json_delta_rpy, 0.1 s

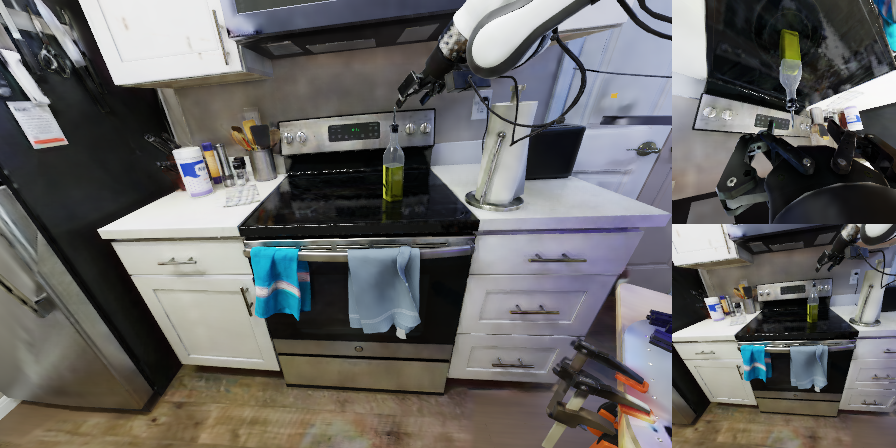R 697 -152 316, 73 -22 -65, 29 96 0, 88. Camera 302 570 343, 64 -62 -45, -72 -69 -8

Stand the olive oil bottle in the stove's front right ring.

{"arm": {"position": {"x": 0.0, "y": -0.1, "z": -0.5}}}
